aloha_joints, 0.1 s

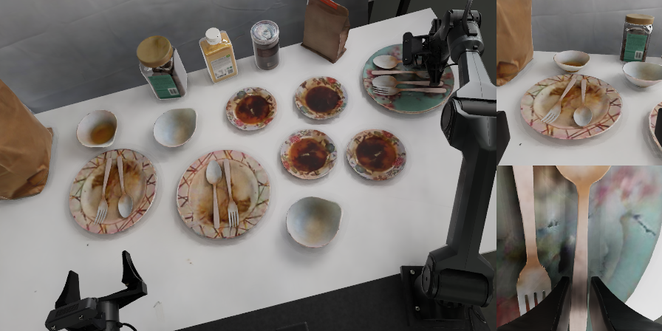R joints -8 149 -130 0 56 -94, 541 -532 24, 33 -15 -93, 87 -32 36, 14. L joints 1 -2 0 4 16 -6, 182 312 177, 98 7 -19, 8 -100 4, 100. Camera -19 -13 838, 44 1 -90, -23 -97 -12
[0.025, -0.031, -0.005, 0.064, 0.274, -0.105, 1.00, -0.146, 2.595, -2.271, -0.009, 0.976, -1.644, 0.14]

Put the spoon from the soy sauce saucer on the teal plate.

[0.025, -0.031, -0.005, 0.064, 0.274, -0.105, 1.00, -0.144, 2.586, -2.285, -0.013, 1.005, -1.641, 0.23]
